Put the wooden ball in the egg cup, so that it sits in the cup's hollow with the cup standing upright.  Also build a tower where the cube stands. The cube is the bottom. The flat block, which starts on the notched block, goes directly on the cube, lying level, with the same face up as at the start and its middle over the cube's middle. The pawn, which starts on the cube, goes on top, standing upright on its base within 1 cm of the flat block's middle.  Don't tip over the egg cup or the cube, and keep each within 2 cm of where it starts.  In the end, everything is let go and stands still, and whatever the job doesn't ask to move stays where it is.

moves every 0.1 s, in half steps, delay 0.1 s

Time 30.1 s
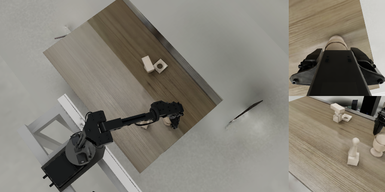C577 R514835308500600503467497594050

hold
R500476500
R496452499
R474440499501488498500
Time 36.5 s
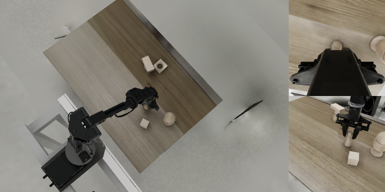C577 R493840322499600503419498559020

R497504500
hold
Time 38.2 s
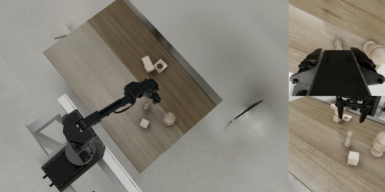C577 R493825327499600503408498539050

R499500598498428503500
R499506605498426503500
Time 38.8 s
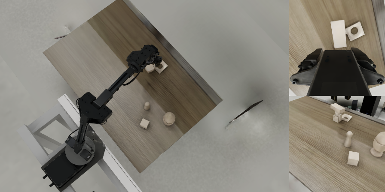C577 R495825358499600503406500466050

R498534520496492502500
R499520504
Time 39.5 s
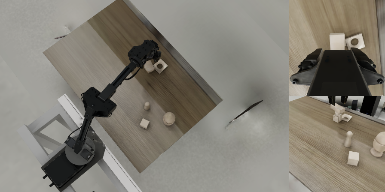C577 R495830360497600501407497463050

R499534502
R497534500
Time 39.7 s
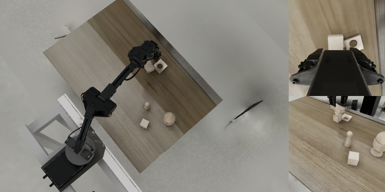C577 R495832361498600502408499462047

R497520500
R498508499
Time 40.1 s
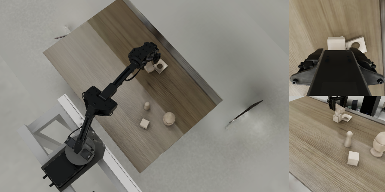C577 R495836361497600501408498462046

hold
R499502502500500500475
R500500500500500500475
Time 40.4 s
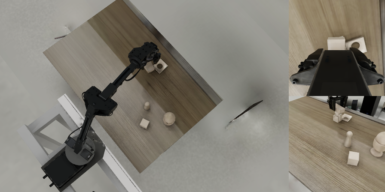C577 R495836361497600501408498461041

R500500500500500500486
R500500500500500500493
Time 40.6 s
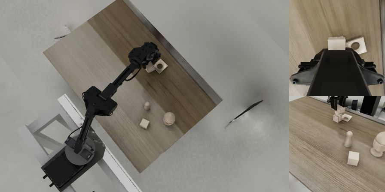C577 R495836361497600501408498461029

R500500500500500500493
R500500500500500500493
R503480502
R506460502
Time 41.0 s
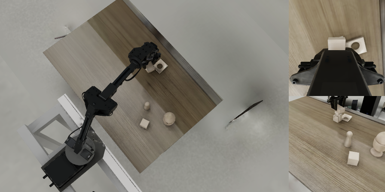C577 R495836361497600501408498461029

R503452472501504498490
R496452440501508498490
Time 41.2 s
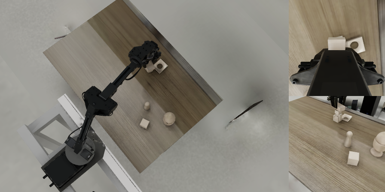C577 R495833361497600501408498461029

R494460402501518498490
R500466377501528498490
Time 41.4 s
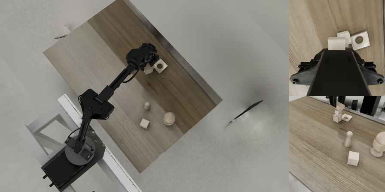C577 R492829352496600499407496464029

R501478365501536498490
R501482365504540498490
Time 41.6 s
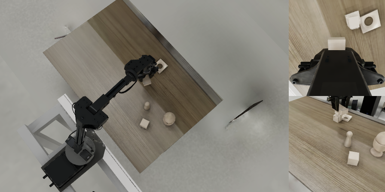C577 R491828342495600499404495471029

R498486368502540497490
R501488368502542497490
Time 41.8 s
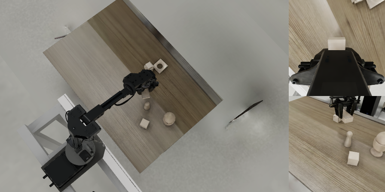C577 R491828325496600499401496486029

R500504387502536497490
R502520401502530497490
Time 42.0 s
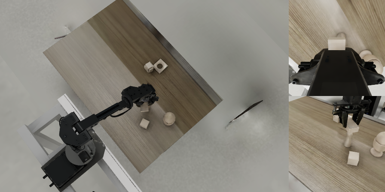C577 R490828314496600500400496499029

R500538431501522498490
R501550457501516498490
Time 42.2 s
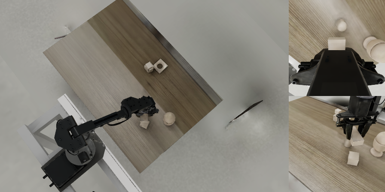C577 R490831308497600501400497505029

R500544480500508500490
R500532490
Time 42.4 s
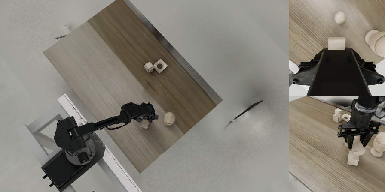C577 R490835305499600502400499508029

R502520494
R501506496
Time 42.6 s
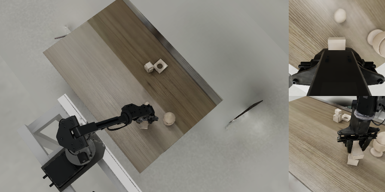C577 R490838305498600501400498509029

R502500497
R502500497
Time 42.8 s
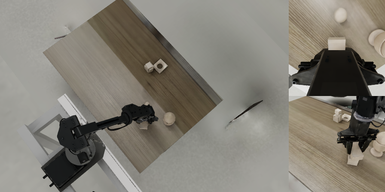C577 R490839305498600501400498509029

R502500497
R502500497
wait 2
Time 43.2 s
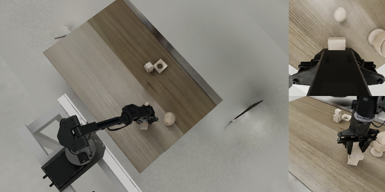C577 R490839305498600501400498509029

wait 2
R501504498
R501512496
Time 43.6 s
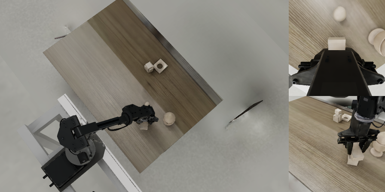C577 R490839304498600501400498510029

R502512497
R500512497
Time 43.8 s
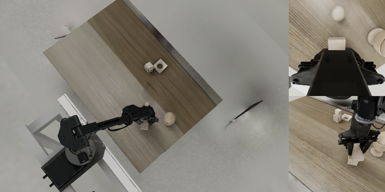C577 R491840304499600501401498510029

R500514497
R498512499
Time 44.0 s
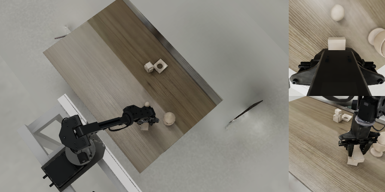C577 R491841304499600501401498510029

R497506498
hold
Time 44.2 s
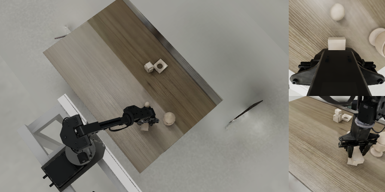C577 R491842304499600501401498510029

hold
hold
R498502499500500500523
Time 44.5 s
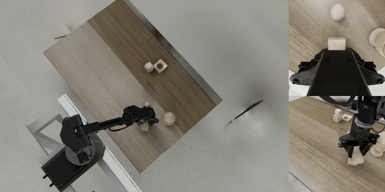C577 R491842304499600501401498510029

R498502499500500500523
R498500499500500500515
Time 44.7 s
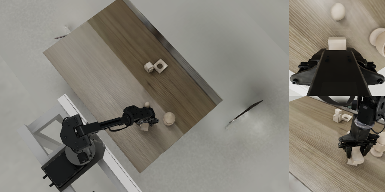C577 R491842304498600501401498510042

hold
hold
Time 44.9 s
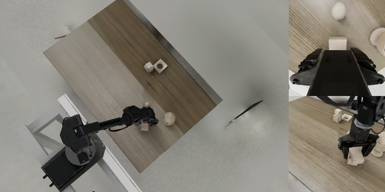C577 R490842304498600501401498510050

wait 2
R502478501
R502458501
R501442508
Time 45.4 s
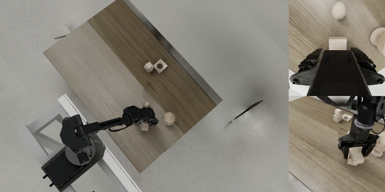C577 R490842303497600501401497510050

R504428518501498498500
R507448545502496497500
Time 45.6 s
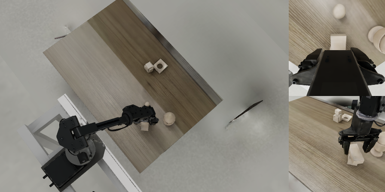C577 R491834304497600501401496510050

R508472567502496497500
R503494578499492502500
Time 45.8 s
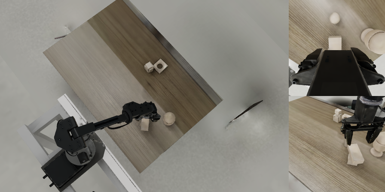C577 R492830308500600502401499511050

R500508576498492503500
R497516552498494503500
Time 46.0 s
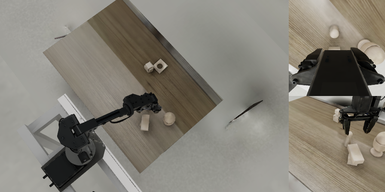C577 R493830317500600503400499509050

R497518532
R497512518
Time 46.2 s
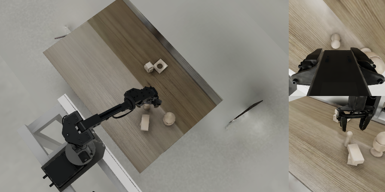C577 R493832319498600502400498508050

R497504508
R497498505
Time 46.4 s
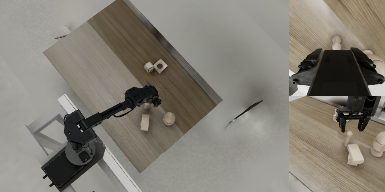C577 R493833320497600501400497508050

R497498505
R497498505
R497498505
R499498504
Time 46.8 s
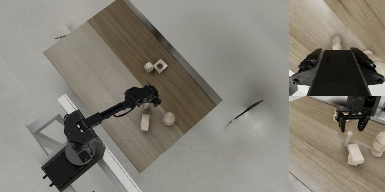C577 R493833320497600501400497507050

hold
hold
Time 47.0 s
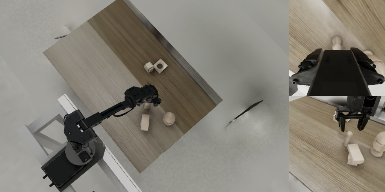C577 R493832321498600501400498507050

hold
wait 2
R499520502500500500486
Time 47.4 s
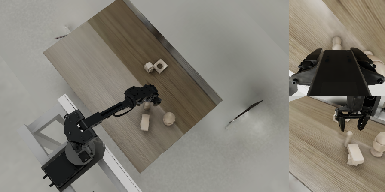C577 R493832321498600501400498507050

R498540503500500500486
R496544502500500500492
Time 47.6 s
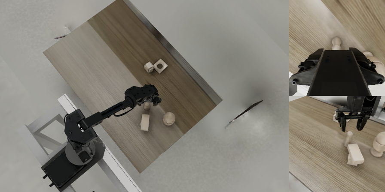C577 R493834321499600502400498507041

R497540498
R497524498
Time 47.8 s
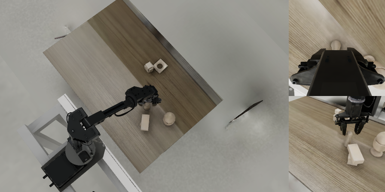C577 R493838322499600502400499507037

R497510498
hold
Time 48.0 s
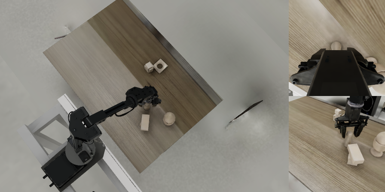C577 R493840322498600502400498507037

hold
hold
R498502499500500500475
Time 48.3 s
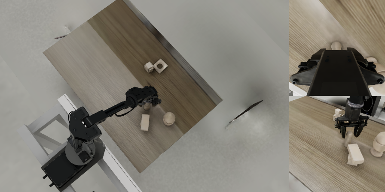C577 R493840322498600502400498507037

R500502500500500500475
R500500500500500500486
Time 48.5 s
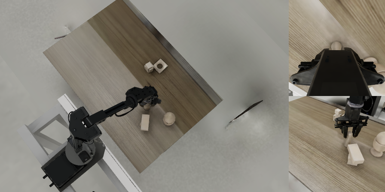C577 R493840322498600502400498507023

R500500500500500500493
R501500498500500500493
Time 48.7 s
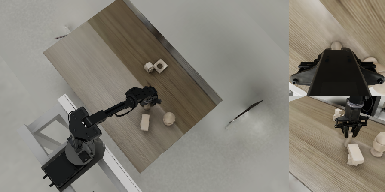C577 R493840322498600502400498507020

R500500500500500500493
R505480503500502500490
R510462507500504500490
R506434499500510500490
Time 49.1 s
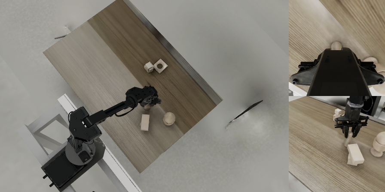C577 R493839322498600501400498508020

R499414492500514500490
R498414479502516497490
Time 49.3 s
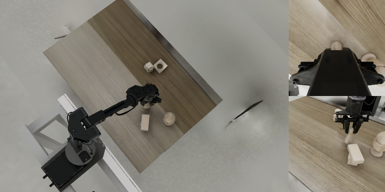C577 R493834322496600500401496512020

R498428469503514495490
R496460450502514497490
